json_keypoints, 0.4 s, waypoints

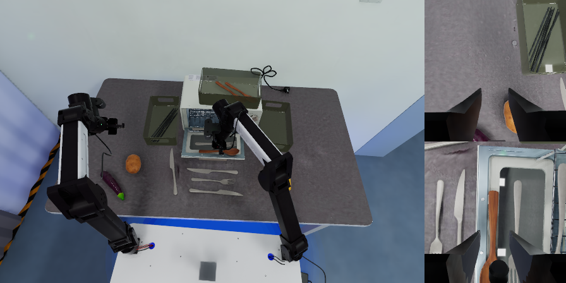R 400 0 111, -2 33 -94, 100 2 -2, 36. L 398 418 205, 47 -1 -88, 0 -100 0, 34. Camera -90 8 939, 52 0 -85, 4 -100 2
{"right": {"points": [403.1, -39.0, 224.5, 372.1, -0.2, 111.7, 428.4, 1.0, 110.7]}, "left": {"points": [340.8, 418.9, 310.5, 397.4, 391.0, 204.9, 397.7, 445.5, 204.7]}}

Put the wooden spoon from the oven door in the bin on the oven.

{"right": {"points": [400.1, -40.0, 172.3, 373.0, -1.0, 59.4, 421.1, 0.0, 58.5]}, "left": {"points": [340.7, 419.1, 310.5, 397.3, 390.7, 204.9, 397.6, 446.1, 204.7]}}
